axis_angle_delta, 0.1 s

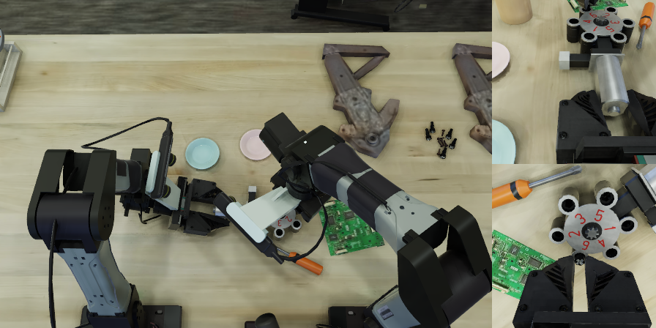R 235 -88 50, -3 1 -100, 70 71 -1, 11. L 230 65 15, -8 -95 -30, -100 8 1, 29. Camera -14 7 893, 38 1 -93, 1 -100 -1

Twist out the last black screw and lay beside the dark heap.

right position: 0.1 -0.4 1.2; rotation: -0.03 -0.09 1.00 16.5; gripper: 0.0
left position: 0.0 0.0 0.0; gripper: 0.0
